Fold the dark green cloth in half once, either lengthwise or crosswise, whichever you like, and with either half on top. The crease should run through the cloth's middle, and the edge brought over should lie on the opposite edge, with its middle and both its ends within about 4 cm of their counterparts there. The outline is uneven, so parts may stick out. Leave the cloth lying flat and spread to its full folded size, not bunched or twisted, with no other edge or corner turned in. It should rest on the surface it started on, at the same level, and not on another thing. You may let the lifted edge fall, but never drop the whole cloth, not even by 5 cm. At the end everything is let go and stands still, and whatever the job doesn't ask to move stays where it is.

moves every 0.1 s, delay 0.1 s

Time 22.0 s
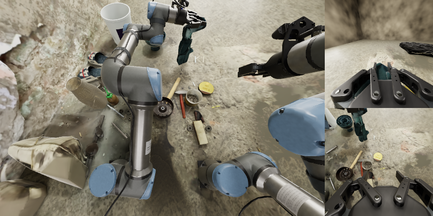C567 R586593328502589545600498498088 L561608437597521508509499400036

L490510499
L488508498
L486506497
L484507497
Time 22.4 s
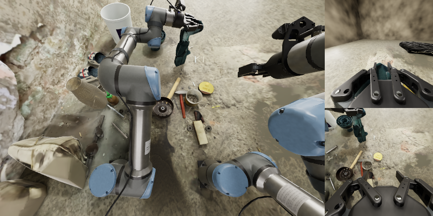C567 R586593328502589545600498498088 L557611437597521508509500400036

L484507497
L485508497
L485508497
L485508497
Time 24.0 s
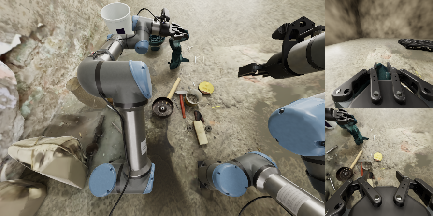C567 R586593328502589545600498498088 L538622431597523508508500400035

L485509497500499501490
L485509497
L485510497
L485509497500500501490
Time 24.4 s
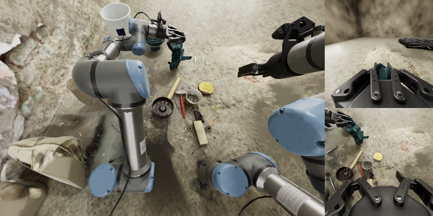C567 R586593328502589545600498498088 L533625430597524509509500400035

L487508498
L487508498
L487509497
L485509497500500501490
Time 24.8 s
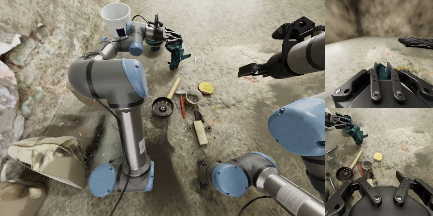C567 R586593328502589545600498498088 L528628429597525509509500400034

L485509497
L485509497
L485510497
L485509497499500501490
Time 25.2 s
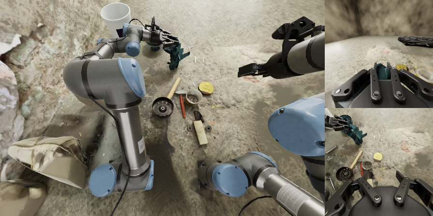C567 R586593328502589545600498498088 L523631427596525508509500400034

L487508498
L487508497
L487509497
L485510497500500501490
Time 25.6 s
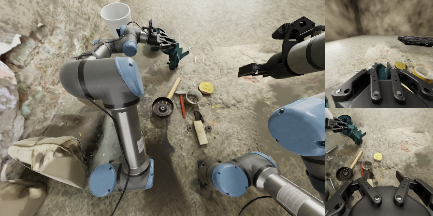C567 R586593328502589545600498498088 L519634426596526508508500400034

L485510497
L485510497
L485510497500500501490
L485510497
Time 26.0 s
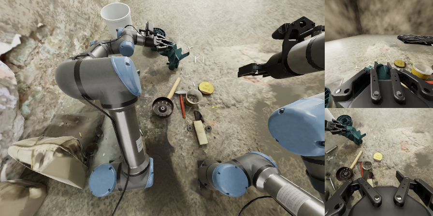C567 R586593328502589545600498498088 L514637425596527508508500400034

L487510497
L487511497499499501490
L487512497
L485513496
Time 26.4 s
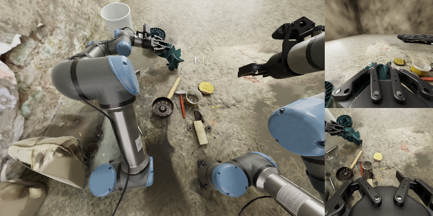C567 R586593328502589545600498498088 L510639424596528509509501400034

L485514496499500502490
L485513496
L485512496
L485512496
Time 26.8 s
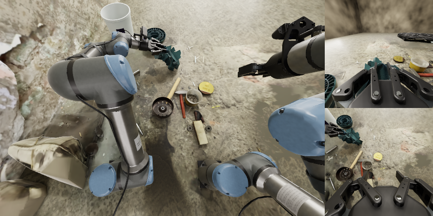C567 R586593328502589545600498498088 L505642423595529509509500400033

L488511497
L488512497500500503490
L489514497499500504490
L487516496499500505490
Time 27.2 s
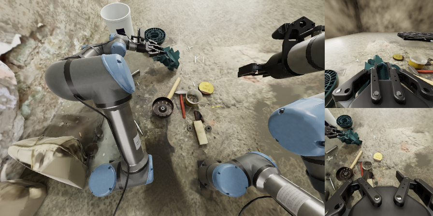C567 R586593328502589545600498498088 L501645422595531509509501400032

L488515497499500504490
L487516496499500504490
L497512499499501505490
L507509501499501506490
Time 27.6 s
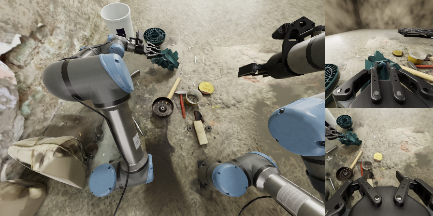C567 R586593328502589545600498498088 L496649421593536509509501400031

L516506504499500507490
L517508504498500507490
L516508504498500508490
L515508504499500507490
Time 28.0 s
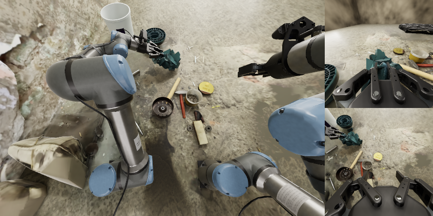C567 R586593328502589545600498498088 L501650422590544508509501400031

L514510504499500507490
L514512504499500507490
L513514504498500508490
L513514504498500508490
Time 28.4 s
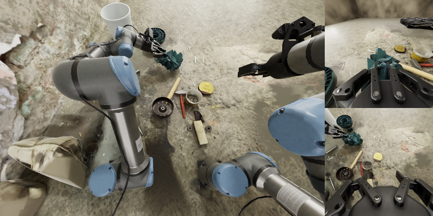C567 R586593328502589545600498498088 L506652424585551508509501400031

L513513505498500508490
L511512504499500507490
L511513504499500506490
L510512504499500506471
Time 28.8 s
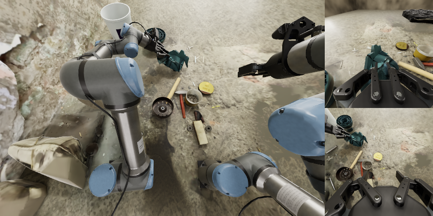C567 R586593328502589545600498498088 L511655425580559507509500400029

L512513505499500506471
L511513505499500507472
L512514506499500507490
L511513505499500507490
